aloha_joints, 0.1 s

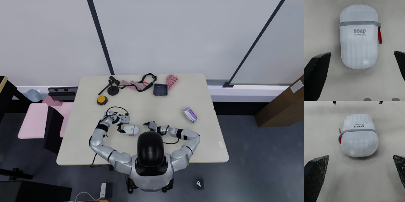R joints -59 -48 85 1 60 -10 16, 263 41 51, 17 93 -33, 98 -19 -3, 81. L joints -69 68 -65 18 -28 1 -79, 286 161 79, -12 -48 -87, -98 17 3, 81. Camera -159 8 1133, 52 -3 -85, -6 -100 0
[-1.205, 1.190, -1.130, 0.317, -0.481, 0.021, -1.381, 0.99, -1.035, -0.834, 1.487, 0.022, 1.056, -0.183, 0.288, 0.99]

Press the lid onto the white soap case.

[-1.228, 1.205, -1.129, 0.311, -0.468, 0.041, -1.395, 1.00, -1.048, -0.855, 1.482, -0.002, 1.065, -0.175, 0.295, 1.00]
